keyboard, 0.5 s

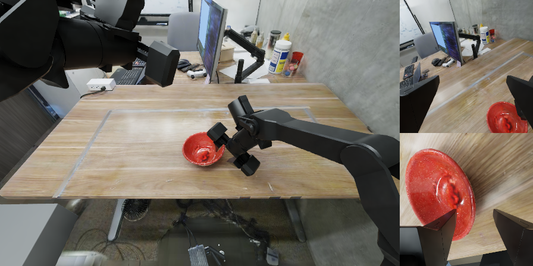R 75 470 339, -34 90 27, 68 44 -58, 46. L -96 122 361, 39 32 86, 85 25 -47, 86. Camera 544, -1 72 69, 100 1 0

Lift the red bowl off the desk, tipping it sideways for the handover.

R> a4 f11 w3 z2
